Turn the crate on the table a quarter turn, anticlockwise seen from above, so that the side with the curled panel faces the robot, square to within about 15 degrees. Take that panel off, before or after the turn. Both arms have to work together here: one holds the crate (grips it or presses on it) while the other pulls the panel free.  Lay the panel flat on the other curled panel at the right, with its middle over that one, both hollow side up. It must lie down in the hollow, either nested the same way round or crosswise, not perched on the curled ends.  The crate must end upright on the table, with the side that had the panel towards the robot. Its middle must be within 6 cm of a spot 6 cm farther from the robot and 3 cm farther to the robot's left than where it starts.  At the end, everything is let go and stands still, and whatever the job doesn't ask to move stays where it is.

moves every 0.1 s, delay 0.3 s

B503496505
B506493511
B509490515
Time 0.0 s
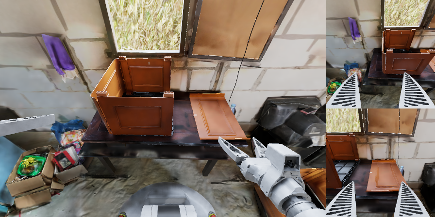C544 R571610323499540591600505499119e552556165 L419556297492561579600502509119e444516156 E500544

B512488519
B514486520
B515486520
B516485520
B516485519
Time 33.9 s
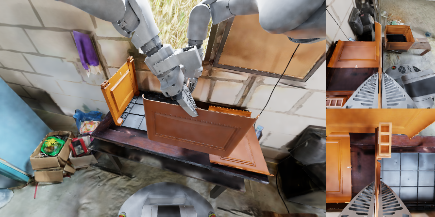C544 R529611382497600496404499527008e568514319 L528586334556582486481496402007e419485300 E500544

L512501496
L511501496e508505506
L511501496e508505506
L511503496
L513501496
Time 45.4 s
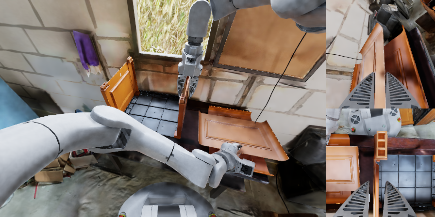C544 R527606379496600496404497527041e569509317 L592650333571551549490576436029e467563308 E500544

R504488499 L496498492
R504488498500500499507 L496497494499500501513
R503486495500500499507 L496493493499500501513
R500484494 L495490492499500501508
R499483495 L495490492
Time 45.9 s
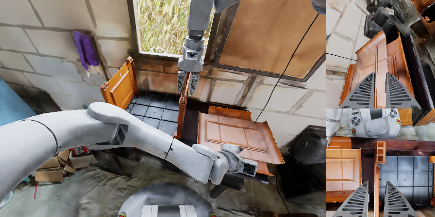C544 R528601377497600496404498527048e571502316 L592649328570555545488571431035e465561310 E500544

R500483496 L495490492e495503500
R501486497 L496492493e496503499
R501486496501500500509 L495495491499499501519
R500485495500500500509 L496492491499499501519
R501483495500500499505 L496491490499500501510
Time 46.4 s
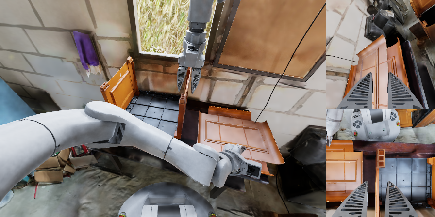C544 R527595375497600496404498527051e572497314 L591644325570555545488571430042e464561310 E500544

R501484495 L496491490
R500483495 L495491491
R500483495 L495490491
R500483494 L495491491
R501485495 L496492491
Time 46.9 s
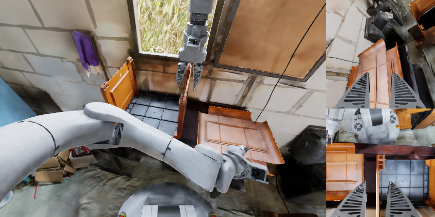C544 R526588372497600496404498527058e572492312 L590639320570556544488570430060e463561310 E500544

R501490498 L497496494e502495502
R501495499 L498500497e502494502
R501497500
R502498500
R502498500
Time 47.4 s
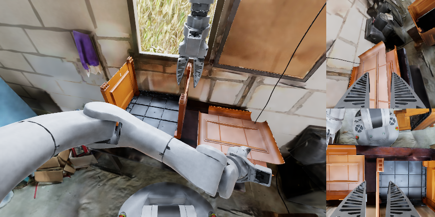C544 R526584370497600496404498527058e573489310 L589635317569557544488570429060e463561310 E500544

R502498500
R502498500
R501498500
R501498500
R501498501
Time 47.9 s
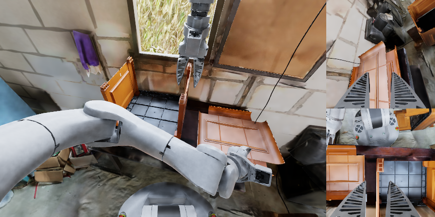C544 R526583370497600496404498527058e573488310 L589635317569557544488570430060e463560311 E500544

R501498500
R501499500
hold
hold
hold
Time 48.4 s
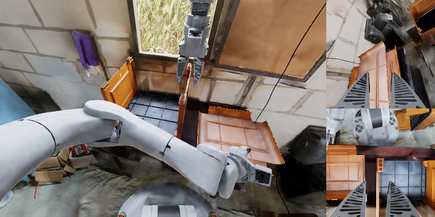C544 R526583370497600496404498527058e573488310 L589635317569557544488570429060e463560311 E500544

hold
hold
hold
hold
hold
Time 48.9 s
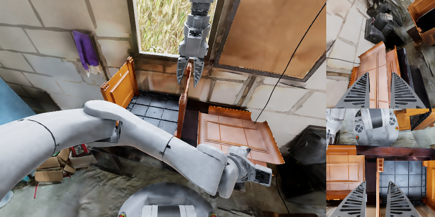C544 R526583370497600496404498527058e573488310 L589635317569557544488570429060e463560311 E500544

hold
hold
hold
hold
hold
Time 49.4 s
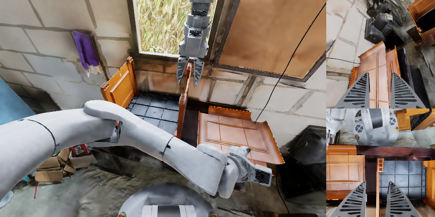C544 R526583370497600496404499527058e573488310 L589635317569557544488570429060e463560311 E500544

done
